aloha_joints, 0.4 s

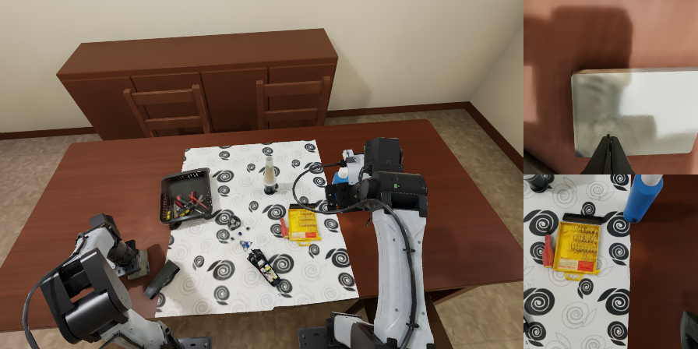R joints -11 76 99 -83 -5 -12, 276 -266 326, 51 0 -86, 3 -100 2, 97. L joints 31 98 58 -48 0 -78, 251 380 37, 3 2 -100, 95 32 4, 2. Camera -66 -39 876, 62 -2 -78, -7 -100 -3
[0.545, 1.705, 1.021, -0.846, 0.005, -1.358, 0.02, -0.189, 1.322, 1.734, -1.451, -0.095, -0.204, 0.99]

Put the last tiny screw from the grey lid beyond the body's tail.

[0.546, 1.676, 1.020, -0.844, 0.004, -1.357, 0.00, -0.189, 1.322, 1.734, -1.451, -0.095, -0.204, 1.00]
